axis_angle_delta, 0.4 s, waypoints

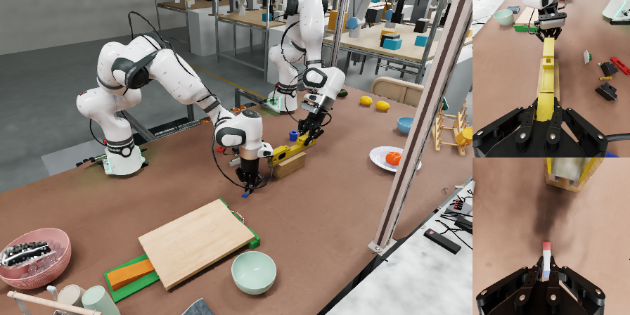R 477 -179 14, 0 0 -100, 95 30 0, 17. L 463 154 118, 1 -57 -82, -100 -1 -1, 33. Camera 1270 -850 857, -67 51 -55, 61 79 -1

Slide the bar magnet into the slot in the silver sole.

right position: -0.1 0.5 1.4; rotation: -0.65 -0.38 0.65 0.7; gripper: 0.0
left position: 0.0 0.0 0.0; gripper: 0.0
